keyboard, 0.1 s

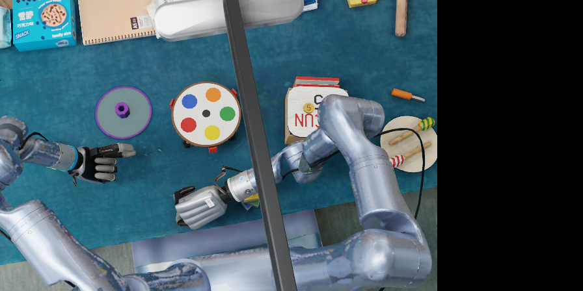R -70 1181 203, -23 94 25, -73 0 -68, 55, tips -12 94 130, -22 136 148, -30 85 92, -45 83 82, -60 78 70. L -205 1105 318, 92 0 39, -1 100 2, 24, tips -3 94 113, 16 115 143, 19 66 66, 34 65 59, 50 71 53. Camera 1221, 0 96 29, 100 0 0

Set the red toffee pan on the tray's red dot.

R> r6 x13 L> z7
